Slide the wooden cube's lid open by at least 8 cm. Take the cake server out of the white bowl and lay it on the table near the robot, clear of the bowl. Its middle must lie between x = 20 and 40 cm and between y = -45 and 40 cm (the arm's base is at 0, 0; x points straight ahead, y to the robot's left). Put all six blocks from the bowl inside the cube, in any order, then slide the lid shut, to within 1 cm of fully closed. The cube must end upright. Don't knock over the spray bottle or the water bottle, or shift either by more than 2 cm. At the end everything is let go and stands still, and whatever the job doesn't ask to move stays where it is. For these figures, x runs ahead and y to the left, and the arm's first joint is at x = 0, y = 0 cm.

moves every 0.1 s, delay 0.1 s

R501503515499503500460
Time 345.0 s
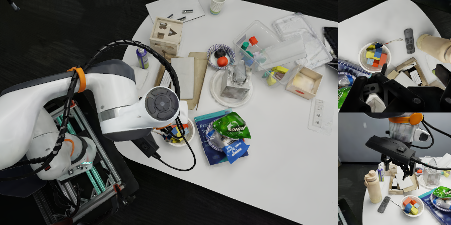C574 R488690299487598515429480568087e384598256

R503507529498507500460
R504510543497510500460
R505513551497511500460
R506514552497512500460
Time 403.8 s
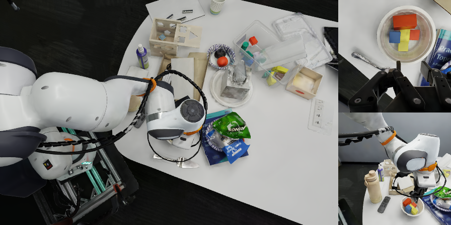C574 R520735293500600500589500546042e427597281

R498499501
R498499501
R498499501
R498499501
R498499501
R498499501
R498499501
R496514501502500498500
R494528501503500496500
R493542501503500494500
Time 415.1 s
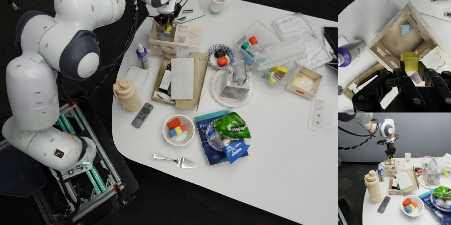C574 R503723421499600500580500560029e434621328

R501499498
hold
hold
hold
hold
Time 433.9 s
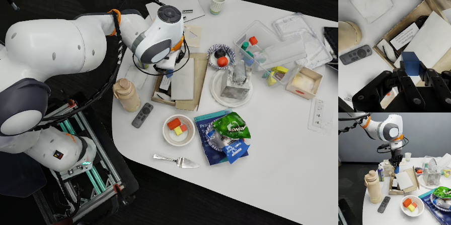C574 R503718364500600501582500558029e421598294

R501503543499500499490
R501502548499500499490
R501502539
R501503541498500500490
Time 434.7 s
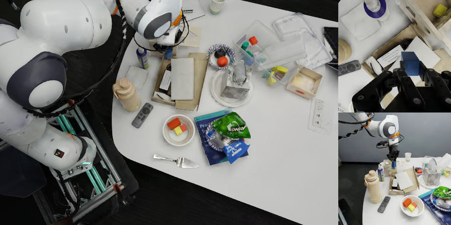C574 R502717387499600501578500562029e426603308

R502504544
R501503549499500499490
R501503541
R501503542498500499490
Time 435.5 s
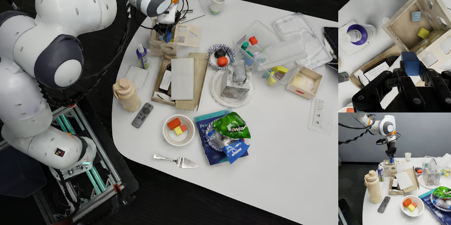C574 R501717409499600501575500566029e429612320

R502504525
R501504522
R500503520
R500503518
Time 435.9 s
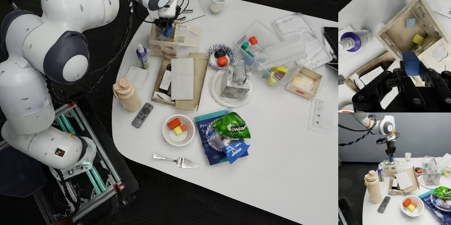C574 R502718414499600501575500567029e431615324

R500502516
R500503515499502499490
R500503515
R499503513
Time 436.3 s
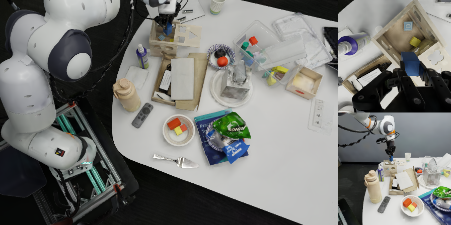C574 R502717417499600501574500567029e431617326

R499503511
R499503508
R499503506
R499503505
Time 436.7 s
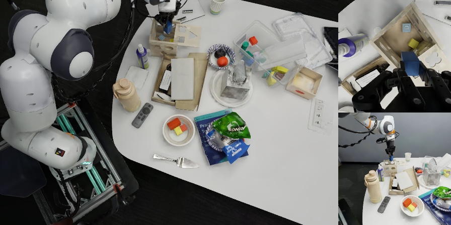C574 R502717419500600500574500567029e432618327

R499503504
R499502504
R500502502
hold
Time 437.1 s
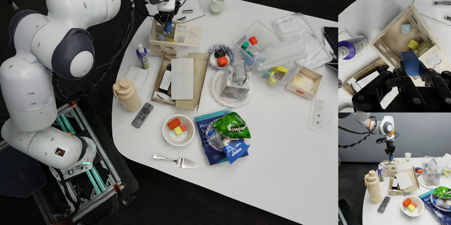C574 R501718420500600500576500565029e432619328

hold
R502499498
R502499498
hold
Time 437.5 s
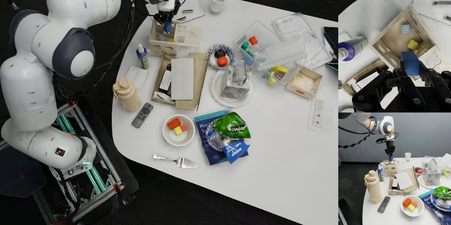C574 R502718420500600500576500565029e432619328

hold
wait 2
R495504503494499495490
R491509507489498490490
R487514513485498486490
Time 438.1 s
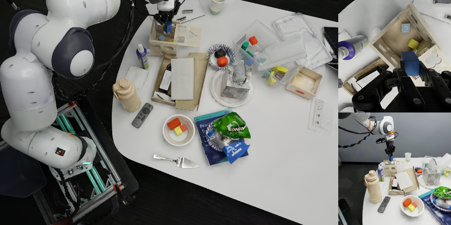C574 R501719420503600496575500566029e430620330

R485517518483498484490
R488521518482499483490
R493522517482499482490
R504530508486499485490
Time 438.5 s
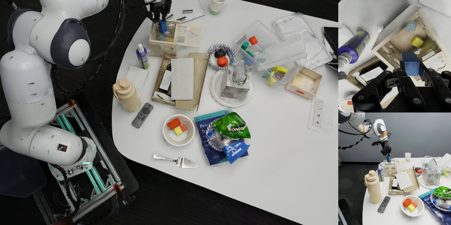C574 R494723424518596478574501567029e426626337

R512537501490499489490
R520543492494500494490
R525544487497500497490
R522531491
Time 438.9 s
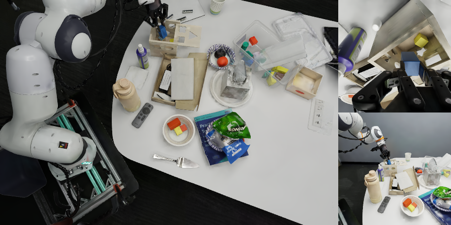C574 R496735422526591468574502567029e424634343

R519529494
R515528495502498499490
R512528496502498499490
R509529495502498499490
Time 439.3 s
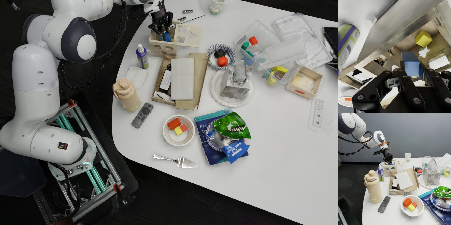C574 R501742420527591468575502566029e426638345

R507527496502498500490
R505523496502498500490
R504519497503498500490
R503514498503498500490
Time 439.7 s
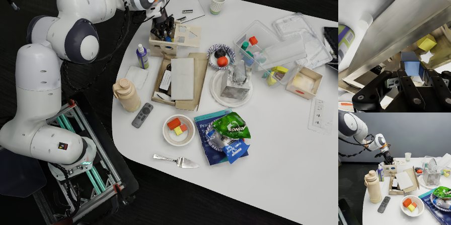C574 R502749418527591467575502567029e427640346

R503513498503499500490
R503513498
R503514498
R503515498
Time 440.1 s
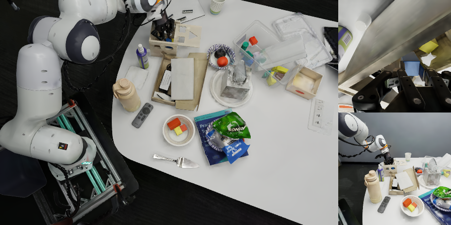C574 R502751418527591468575501567029e427641346

R502513498
R501510499
R501508499503498500490
R501506500503498500514
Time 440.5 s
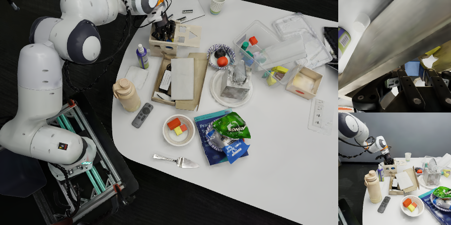C574 R503753418527591468575501567029e427642347

R501505499503499500508
R500504498502499500508
R499502498
R497499499
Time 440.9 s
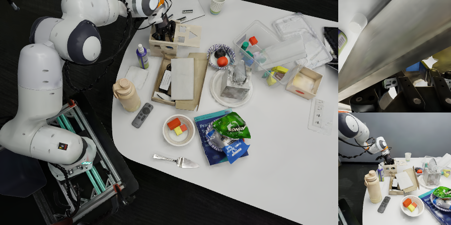C574 R504755418529591470574499567037e427642346

R496498500
R496498499
R498498499
R500498499
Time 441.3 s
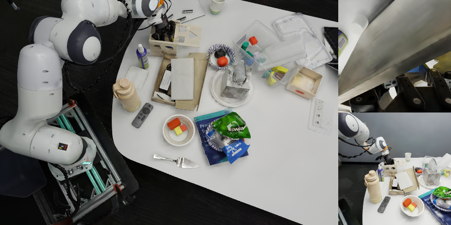C574 R503755418528591470574499568037e428641346

hold
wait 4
R498486503
R496471506
R491450511
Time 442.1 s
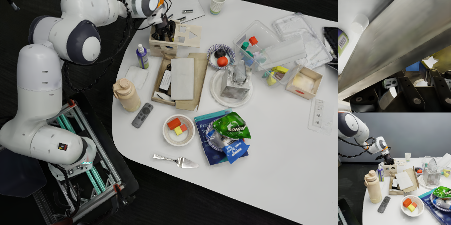C574 R503753418528592471574499568037e427639345

R486434513
R484429503499501502500
R485432491500501503500
R492454472501501504534
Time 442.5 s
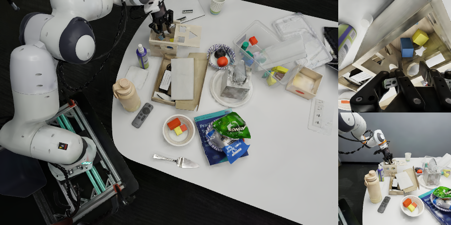C574 R500734421528592472575497567037e425631341

R498476457502500505534
R501492445502500505530
R502501456503499504520
R502502456504499504511
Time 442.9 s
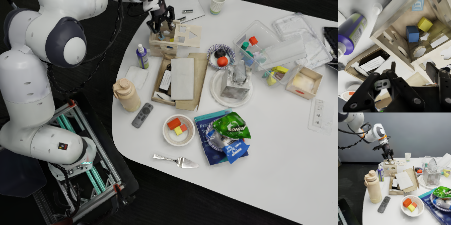C574 R501727410524594474576499565069e424621333

R502500456504499504500
R503498453505500504500
R503497463504500504500
R504496461505500504500
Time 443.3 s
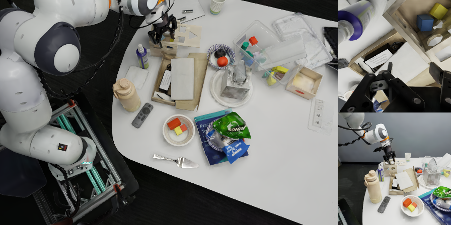C574 R502728398521595477577499563070e424614326

R505496460505500504500
R506496455506500504500
R504496464505500504500
R504496463506500504500
